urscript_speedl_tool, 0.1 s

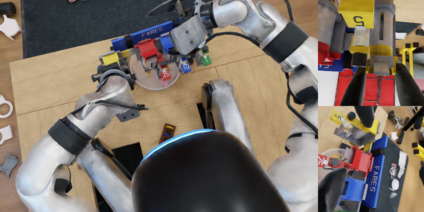R 11 489 279, -77 63 6, -45 -61 65, 85. L -113 557 229, -20 70 68, -95 3 -32, 35. Camera 942, 0 97 22, 100 0 0

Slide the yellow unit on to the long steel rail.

speedl(in_tool([0.000, 0.000, 0.000, 0.00, 0.00, 0.00]), a=5) # right
rq_move(0) # right
speedl(in_tool([0.000, 0.000, 0.000, 0.00, 0.00, 0.00]), a=5) # left
rq_move(255) # left
